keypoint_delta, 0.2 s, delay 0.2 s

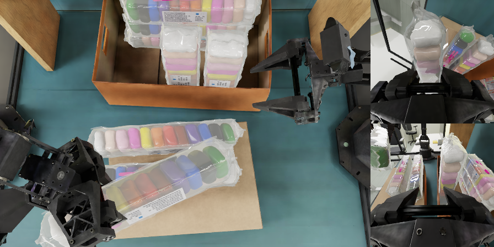R 129 576 229, -94 33 -2, -1 4 100, 64. L -114 523 12, 37 90 -23, -36 36 86, 39. Camera 795, -1 96 27, 100 1 0

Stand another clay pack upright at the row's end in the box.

R455485458527536474511539482 L459474552533471435512492511
